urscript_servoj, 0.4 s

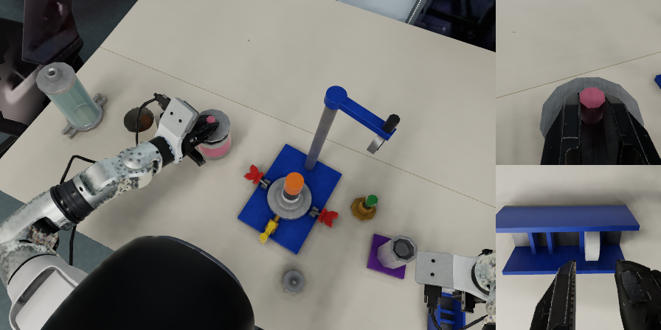R joints -72 -65 61 42 -10 -19 77, 322 -304 64, 4 -9 -99, 95 30 1, 26. L joints -15 60 -9 -18 -58 22 12, 355 204 98, 92 -21 -33, -22 -98 -1, 15. Camera 92 -37 697, 34 21 -92, 52 -85 0
servoj([-1.2634, -1.1371, 1.0719, 0.7330, -0.1775, -0.3329, 1.3400]) # right
rq_move(174) # right
servoj([-0.2673, 1.0424, -0.1576, -0.3083, -1.0116, 0.3893, 0.2014]) # left
rq_move(210) # left

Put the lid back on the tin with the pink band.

servoj([-1.2367, -1.0917, 1.0884, 0.7928, -0.2025, -0.3561, 1.2838]) # right
rq_move(175) # right
servoj([-0.2601, 1.0226, -0.1785, -0.2756, -0.9799, 0.3596, 0.1791]) # left
rq_move(230) # left
